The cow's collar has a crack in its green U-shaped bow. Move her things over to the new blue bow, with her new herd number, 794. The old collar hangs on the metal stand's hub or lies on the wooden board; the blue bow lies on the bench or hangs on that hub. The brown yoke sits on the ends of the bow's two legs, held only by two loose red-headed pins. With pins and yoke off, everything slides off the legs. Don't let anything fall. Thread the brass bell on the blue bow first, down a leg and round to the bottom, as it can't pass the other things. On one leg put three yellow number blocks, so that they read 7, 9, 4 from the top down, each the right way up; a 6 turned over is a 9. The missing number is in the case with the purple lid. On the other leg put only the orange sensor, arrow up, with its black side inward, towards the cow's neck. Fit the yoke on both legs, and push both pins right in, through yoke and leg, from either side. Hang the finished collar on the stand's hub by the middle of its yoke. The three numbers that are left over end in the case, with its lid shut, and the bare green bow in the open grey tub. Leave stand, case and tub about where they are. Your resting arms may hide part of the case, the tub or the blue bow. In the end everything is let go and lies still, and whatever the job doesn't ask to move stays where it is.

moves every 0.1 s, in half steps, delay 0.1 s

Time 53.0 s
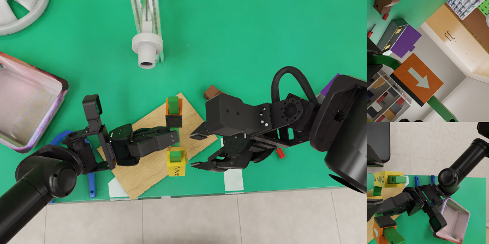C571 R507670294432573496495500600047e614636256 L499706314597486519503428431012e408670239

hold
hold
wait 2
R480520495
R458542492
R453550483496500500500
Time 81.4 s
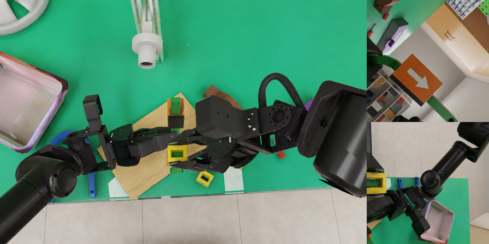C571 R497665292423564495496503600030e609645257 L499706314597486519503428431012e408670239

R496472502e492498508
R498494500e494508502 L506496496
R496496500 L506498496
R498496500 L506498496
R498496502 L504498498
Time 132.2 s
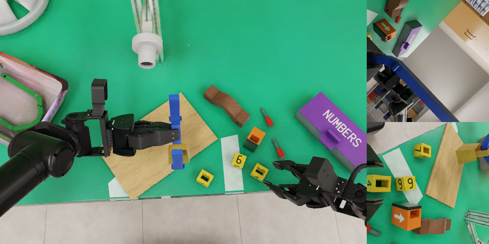C571 R556733297432562539550500587047e632650213 L500706316600500506504430429012e409659249

R512514493498504496500
R510510495498504496500
R506506496
R502502498
hold
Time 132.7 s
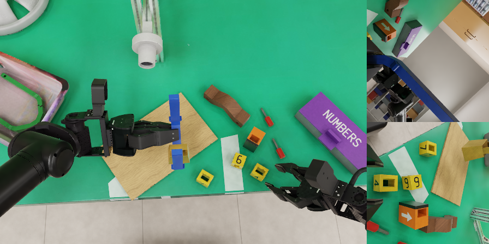C571 R557735296434564540552500585047e632650213 L500706316600500506504430429012e409659249

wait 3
R483520511
R463540522500502498500
R455536523
R465520518
R479514517
R487508509500502502469
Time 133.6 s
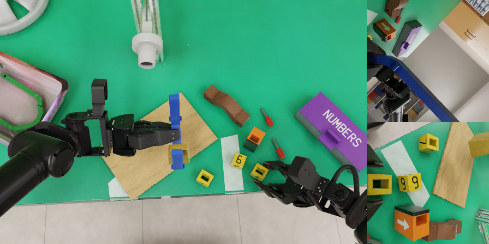C571 R551743300436565540553500585047e628658214 L500706316600500506504430429012e409659249

R494502506500500502469
R500500502500500500478
R500500502500500500487
R498500502500500500487
R498500502500500500487
R496456502
R494410500500498500490
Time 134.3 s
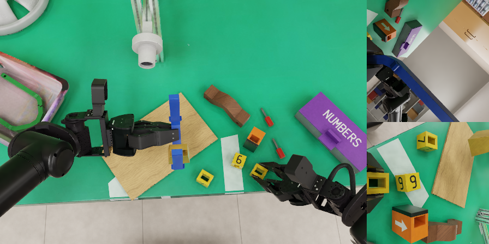C571 R550742300435565540553501585030e627659215 L500706316600500506504430429012e409659249

R482384503504490500490
R472388502504486498490
R462390500502484500490
R462386502504482500490
R462386504504482500490
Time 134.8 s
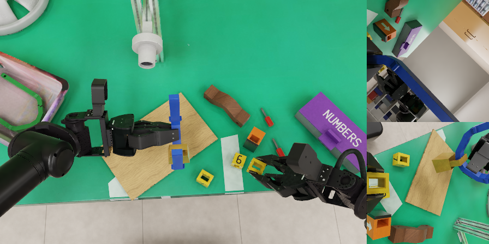C571 R543718298432565533545502589030e632648217 L500706316600500506504430429012e409659249

R462386504504484500490
R460386504504484500490
R460386502506484500490
R456384503506484500490
R454384503504482500490e479512551
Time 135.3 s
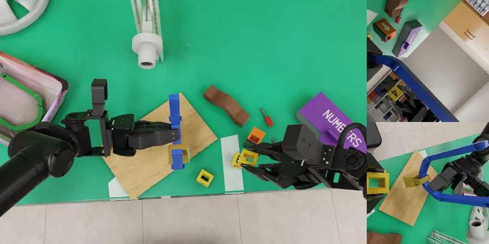C571 R534693297428566523532502595030e632644224 L500706316600500506504430429012e409659249

R450382503506480502490
R446384503506480502490
R440392499506478502490
R430394498506474502490
R426426496504472502490
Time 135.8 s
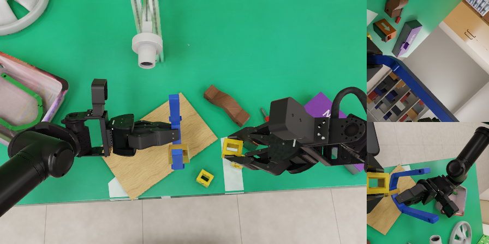C571 R522668295425566510514502599030e624645239 L500706316600500506504430429012e409659249

R426454498504472502490
R436476492502476500490
R446484495502484500490
R456492496500492500490
R464498496
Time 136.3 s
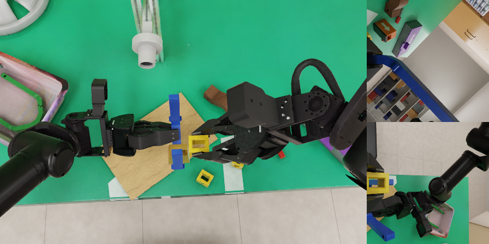C571 R506659294424565497496500600030e613644254 L500706316600500506504430429012e409659249

R470496496500496500490
R476496497
R480498499
R482498499
R484498499502498500490
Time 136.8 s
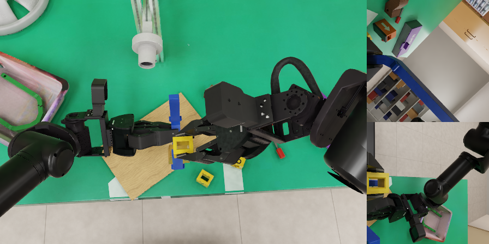C571 R500659294425565495494501600030e607644258 L500706316600500506504430429012e409659249

R484498497
R484498499500498502490
R490498499
R496500500
hold
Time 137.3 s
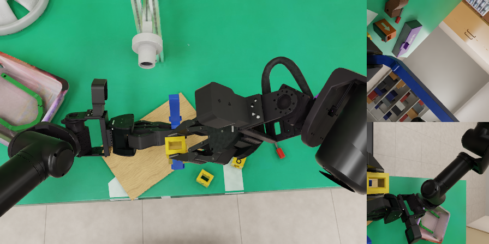C571 R497659293424565494493500600030e605645260 L500706316600500506504430429012e409659249

hold
R502508500
R504516500498500504490
R506520500
R504520500
R502516500
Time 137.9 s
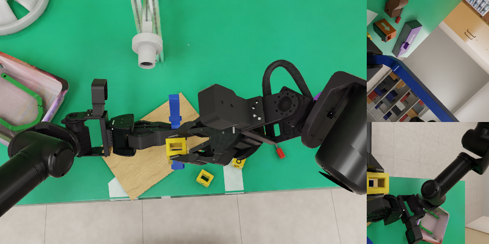C571 R498661293423564494493501600030e606647258 L500706316600500506504430429012e409659249

R502514500
R502514500
R502514500
R502514500
R502514498
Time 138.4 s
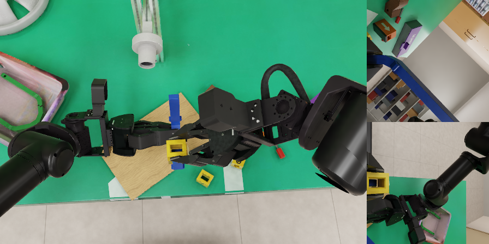C571 R498665294423563494493501600030e607648257 L500706316600500506504430429012e409659249

R500510498
R500504500
hold
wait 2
R502530500
R502560500
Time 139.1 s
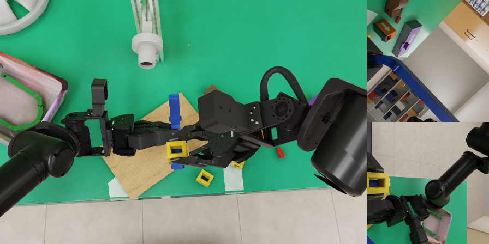C571 R498667294423563494493501600030e608649256 L500706316600500506504430429012e409659249

R502560496
R502560496
R502566498
R502560496
R502560496
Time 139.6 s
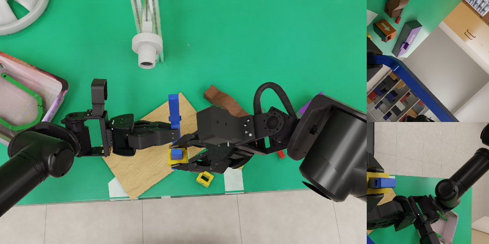C571 R498681294423563494493500600030e609654252 L500706316600500506504430429012e409659249

R502568498
R502560496
R502536496
R502520498
R502514498500500498518
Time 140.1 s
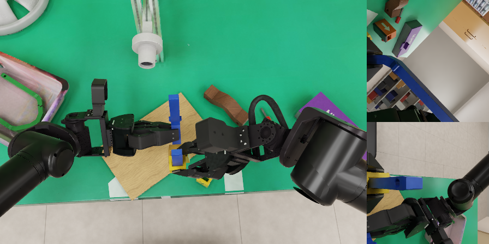C571 R498692293423564494493501600030e610658249 L500706316600500506504430429012e409659249

R500506498500500498518
R500502500500500500515
R500498500500500500505
hold
hold
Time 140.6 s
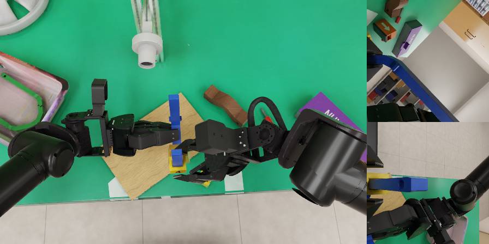C571 R498694293424564494493501600046e610658248 L500706316600500506504430429012e409659249

hold
hold
R538474504502498498500
R576448508502496496500
R579472521511488489500
R559512521517478481500
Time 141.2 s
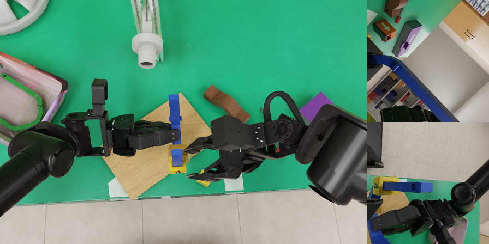C571 R506688294425566492489500599046e614653247 L500706316600500506504430429012e409659249

R539540512515472477500
R533544512515474477500
R529546512517474477500
R525548511517472479500
R525548511515472479500
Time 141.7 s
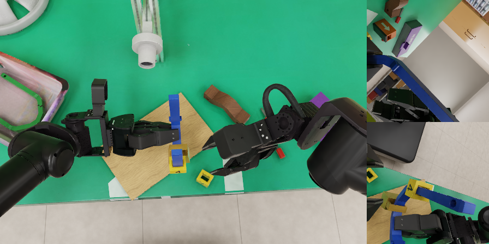C571 R516697297442581487464489593046e615649249 L500706316600500506504430429012e409659249

R527548512515472477500
R528546510515472477500
R526546509515472479500
R525546511515474479500
R527546512515474477500
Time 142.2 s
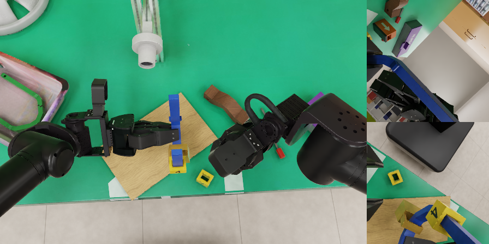C571 R523709299463592488440486579046e612648252 L500706316600500506504430429012e409659249

R528546510515472477500
R528546510515472477500
R527546512515472477500
R527546512515472477500
R526542509513474479500
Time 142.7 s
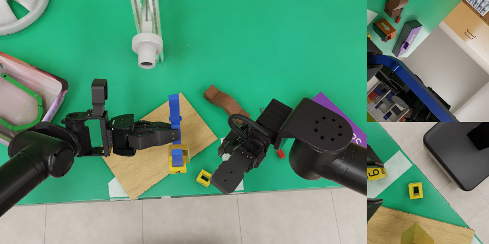C571 R530721302484599496420490559046e609648255 L500706316600500506504430429012e409659249

R520536507511480483500
R516528507509484486500e492510502
R510518503504490492500
R508516500504492494500
R508516502506492494500
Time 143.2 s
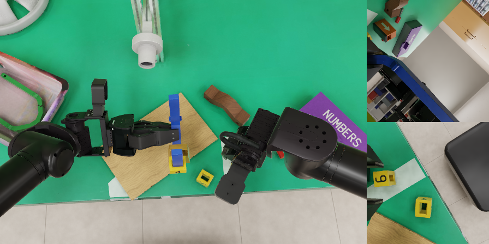C571 R535728304497600503411496546046e607649257 L500706316600500506504430429012e409659249

R508516500504492492500
R508516502502492492500
R508514502504492494500
R508514504504492494500
R506512502504492494500
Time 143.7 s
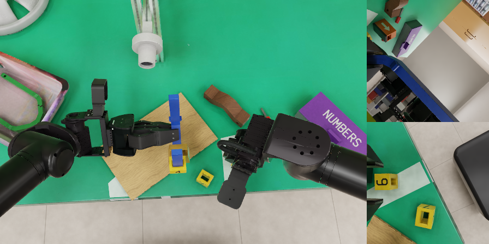C571 R537731305502600507408499539046e606649257 L500706316600500506504430429012e409659249

R504506502
hold
hold
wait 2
R502530504
R502560506
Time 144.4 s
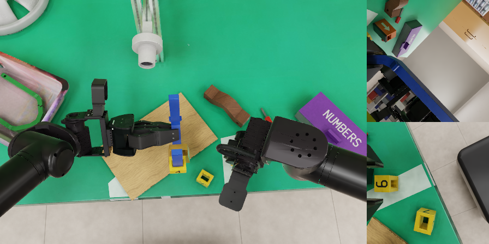C571 R537733306503600509407500536046e606650257 L500706316600500506504430429012e409659249

R504566502
R504548498
R502532500
R502518498498500500470
R500508498498500500470
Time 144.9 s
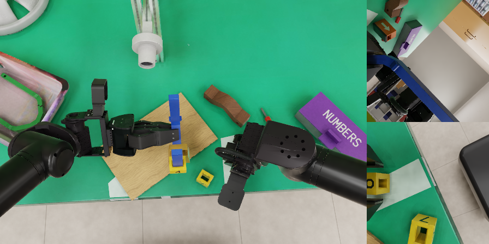C571 R538744307503600509407500536043e603653258 L500706316600500506504430429012e409659249

R500502500500500500478
R500502498500500500487
R500502498500500500487
R500502498500500500487
R498456498498502502490
R496412498496504506490
R488386505491510516490
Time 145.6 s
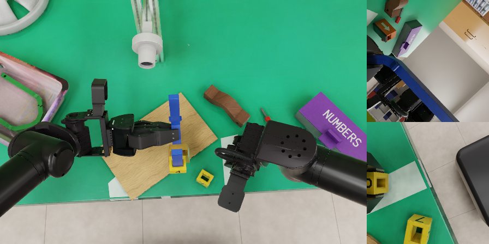C571 R537740305503600506407500537030e604652257 L500706316600500506504430429012e409659249

R484390503487516523490
R482394501485518525490
R482398501485518525490
R480398501484518527490
R480400499482520527490e519490487
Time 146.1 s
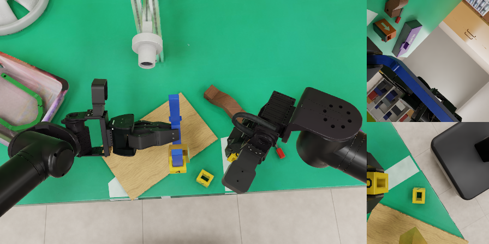C571 R532714303482598492414488550030e610645256 L500706316600500506504430429012e409659249

R482400499483520525490e517492487
R480402495482518527490
R480402495482518527490
R482402497483518525490
R482402497483518525490
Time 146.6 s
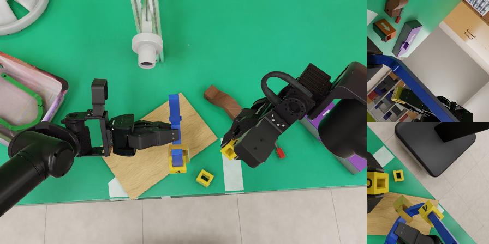C571 R526689301457588480428480566030e614642253 L500706316600500506504430429012e409659249

R480402495483518525490
R480408497485520525490
R480412495484520527490
R482422495482518527490
R482432495483518525490
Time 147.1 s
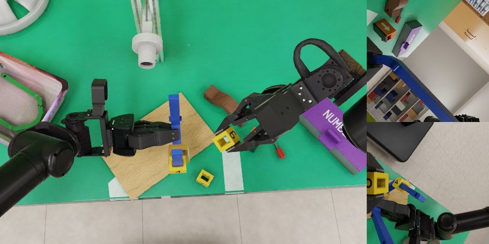C571 R520666299434571475445477581030e617639251 L500706316600500506504430429012e409659249

R480444493483518525490
R482450491481518525490e511516483
R482466491481518525490e509522480
R480474491480518527490
R482492491480518527490
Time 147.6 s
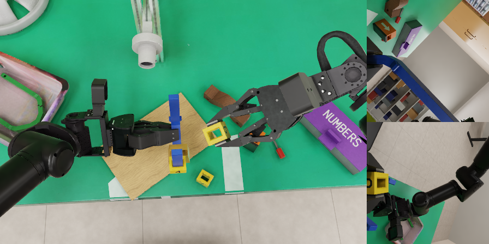C571 R514653297416549477464481592030e620641247 L500706316600500506504430429012e409659249

R482502491480518527490
R483516489479516525490
R483524489479516525490
R481528489478518527490
R479530487478518527490
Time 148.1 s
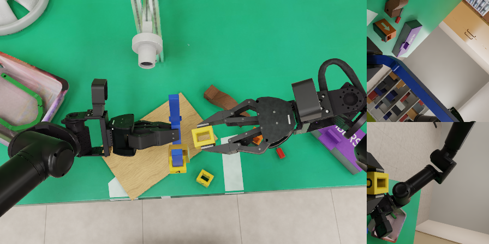C571 R509654296404523486483491598030e622648241 L500706316600500506504430429012e409659249

R475522489485510517490
R472514490492504508490
R470502492496502504490
R474502493496502504490
R480500495
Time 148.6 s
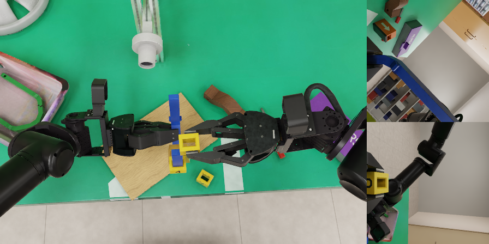C571 R502658295401512492492499600030e621654238 L500706316600500506504430429012e409659249

R482500495
R484500497498500504490
R484500497
R484502497
R490500499
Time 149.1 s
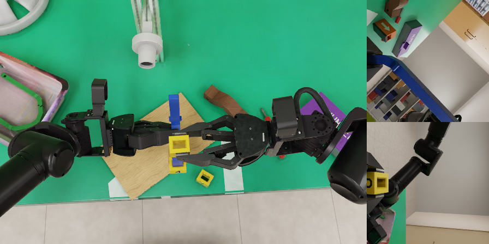C571 R498658294401509492492501600030e619656239 L500706316600500506504430429012e409659249

R496500500
hold
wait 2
R500504500500502500490
R500512498
R500516496
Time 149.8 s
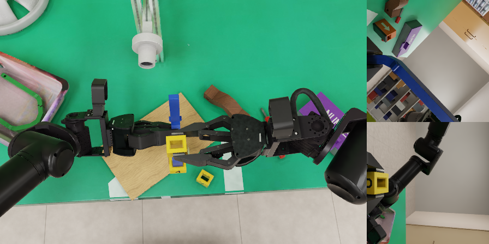C571 R497659294401509493493501600030e619656239 L500706316600500506504430429012e409659249

R500516498
R502514500
R500514500
R500514500
R500514498
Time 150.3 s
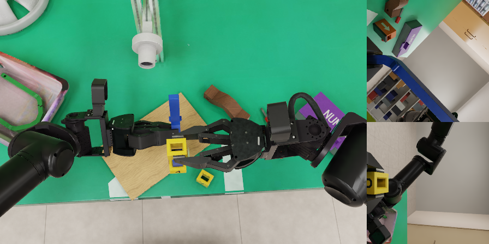C571 R498663294401510493493501600030e618657238 L500706316600500506504430429012e409659249

R500512498
R500512498
R500508498
R500504500
hold
